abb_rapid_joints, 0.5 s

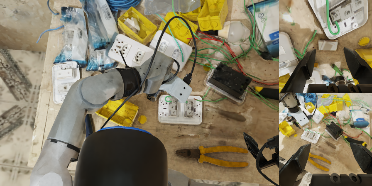R joints 27 -39 -71 -47 35 69 68, 166 -279 203, 75 32 -57, 38 -92 -2, 82. L joints -93 5 -100 36 -24 35 -63, 296 -42 36, -1 0 -100, -90 45 1, 55. Camera 17 -15 883, 30 2 -95, 7 -100 0
T_ROB_R: MoveAbsJ [27.0,-39.2,-71.2,-47.2,34.7,69.0,67.6], vmax, fine, tool0;
T_ROB_R: g_MoveTo 82.2;
T_ROB_L: MoveAbsJ [-93.3,5.3,-100.5,36.3,-24.5,34.7,-62.5], vmax, fine, tool0;
T_ROB_L: g_MoveTo 55.3;

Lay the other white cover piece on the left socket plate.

T_ROB_L: MoveAbsJ [-89.4,3.1,-102.0,41.6,-22.9,31.3,-60.7], vmax, fine, tool0;
T_ROB_L: g_MoveTo 56.0;
